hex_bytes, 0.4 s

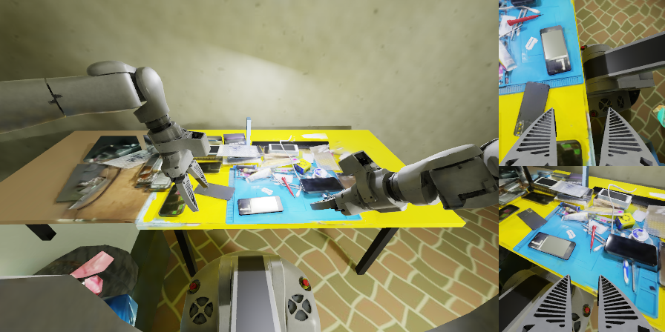R 222 454 414, -28 79 55, 89 0 45, 48. L -149 454 440, 26 97 -3, -11 0 -99, 92. Base. Camera 575, 1 61 79, 100 -1 0

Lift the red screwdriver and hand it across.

8008008008008008009788008008008008008003958FF835800
